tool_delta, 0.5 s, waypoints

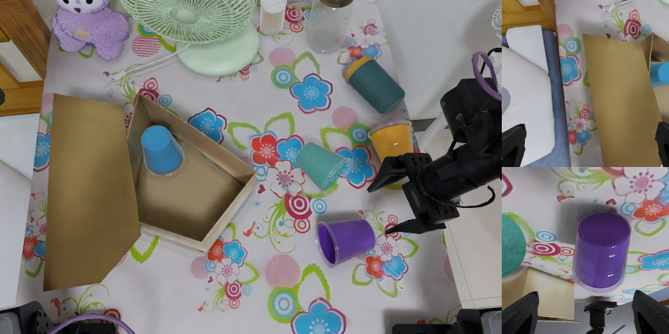R 208 604 196, -54 83 -13, 28 4 -96, 65. L -345 404 268, 0 89 45, 100 -1 1, 90. Camera 712, 0 92 40, 100 0 0

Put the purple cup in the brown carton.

R496512501496498502501 L500500500
